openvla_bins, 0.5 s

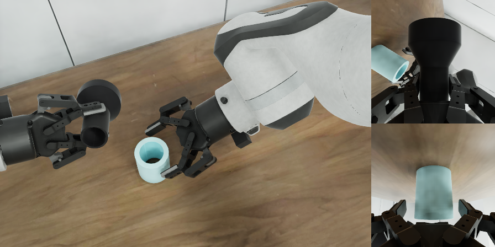R -53 56 833, -82 49 28, 35 83 -43, 85. L -152 -2 756, 92 -22 31, -3 -85 -52, 42. Camera 827, 0 -46 -89

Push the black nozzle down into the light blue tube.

154 106 108 122 115 134 254 157 136 122 198 117 146 5
